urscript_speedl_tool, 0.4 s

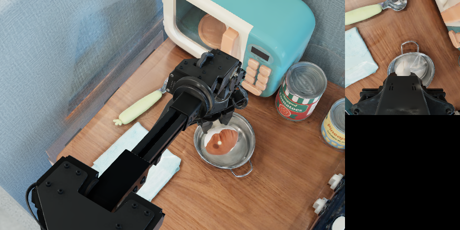R 61 687 324, 1 100 1, 92 -1 39, 19. Camera 770, 0 90 44, 100 0 0

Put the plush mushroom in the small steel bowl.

speedl(in_tool([-0.002, 0.023, 0.025, 0.00, 0.00, 0.00]), a=5)
rq_move(180)
